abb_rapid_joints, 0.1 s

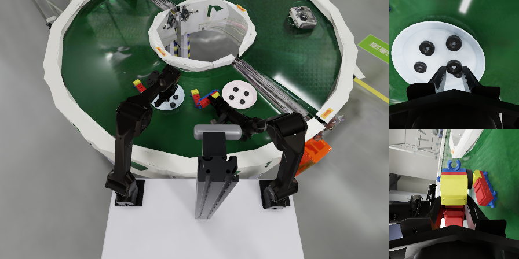R joints 24 113 -40 -24 -57 -92, 404 -34 106, 72 67 -20, 2 -30 -95, 31. L joints -25 124 -100 17 68 -93, 446 176 48, 16 23 -96, -90 44 -4, 27. Camera -191 30 936, 47 0 -88, 3 -100 1
T_ROB_R: MoveAbsJ [23.8,112.6,-40.0,-24.0,-57.0,-92.2], vmax, fine, tool0;
T_ROB_R: g_MoveTo 31.1;
T_ROB_L: MoveAbsJ [-25.4,124.5,-100.1,17.3,67.6,-93.1], vmax, fine, tool0;
T_ROB_L: g_MoveTo 26.8;

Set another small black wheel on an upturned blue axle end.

T_ROB_R: g_MoveTo 14.8;
T_ROB_L: MoveAbsJ [-24.7,121.6,-101.7,12.3,68.1,-79.9], vmax, fine, tool0;
T_ROB_L: g_MoveTo 15.9;
